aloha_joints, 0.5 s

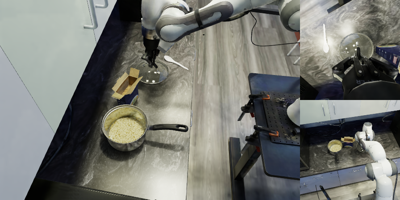R joints -6 39 -3 -79 2 118 17, 723 -101 102, 0 1 -100, 46 89 1, 15. Camera 638 706 859, 7 -62 -78, -99 -12 0
[-0.103, 0.675, -0.050, -1.378, 0.041, 2.067, 0.290, 0.17]

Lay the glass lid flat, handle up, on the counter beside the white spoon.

[-0.139, 0.841, -0.057, -1.147, 0.041, 1.989, 0.259, 0.00]
